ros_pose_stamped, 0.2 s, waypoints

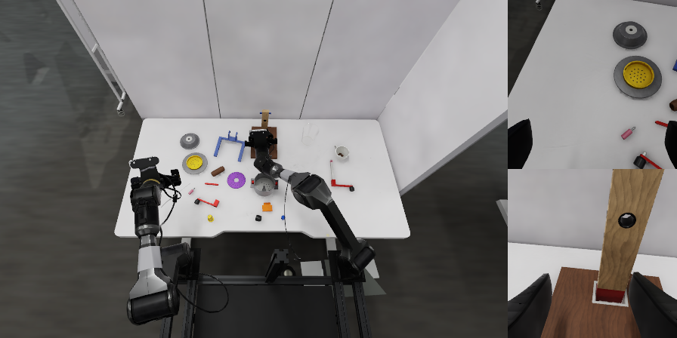R 564 25 71, 96 7 -28, 9 -100 5, 59. L 239 372 249, 65 19 -74, 26 -96 -2, 99. Camera -151 46 1043, 47 0 -88, 2 -100 1
right_pose: {position: {x: 0.5639, y: 0.0248, z: 0.0710}, orientation: {x: -0.799, y: -0.049, z: -0.600, w: 0.008}}
right_gripper: {position: 0.0587}
left_pose: {position: {x: 0.2386, y: 0.3719, z: 0.2487}, orientation: {x: -0.924, y: -0.120, z: -0.358, w: 0.058}}
left_gripper: {position: 0.0994}

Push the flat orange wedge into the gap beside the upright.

right_pose: {position: {x: 0.5165, y: 0.0887, z: 0.0993}, orientation: {x: -0.771, y: -0.210, z: -0.600, w: 0.043}}
right_gripper: {position: 0.0595}
left_pose: {position: {x: 0.2385, y: 0.3722, z: 0.2487}, orientation: {x: -0.924, y: -0.120, z: -0.357, w: 0.058}}
